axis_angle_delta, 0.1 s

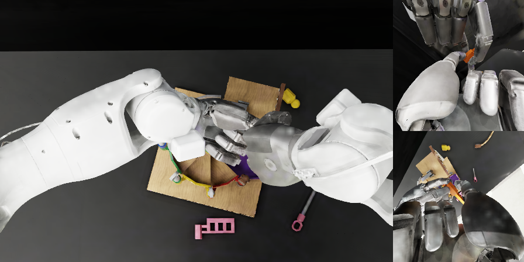R 384 -102 333, 44 -22 -87, -5 -97 23, 30, tips -49 -75 196, -46 -114 196, -26 -77 96, -8 -80 90, 10 -86 79. L 392 -102 331, -42 -87 23, -5 -23 -97, 14, tips -44 84 191, -43 105 191, -25 79 99, -6 81 93, 14 87 84. Camera 260 33 1030, 20 0 -98, 2 -100 0

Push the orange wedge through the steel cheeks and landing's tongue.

right position: 0.2 -0.1 -0.3; rotation: -0.36 -0.61 0.71 0.1; gripper: 3.0; ring: 0.0 0.0 0.0; little: 0.0 0.0 0.0
left position: 0.0 0.0 0.0; gripper: 0.0; thumb: 0.0 0.0 0.0; middle: 0.0 0.0 0.0
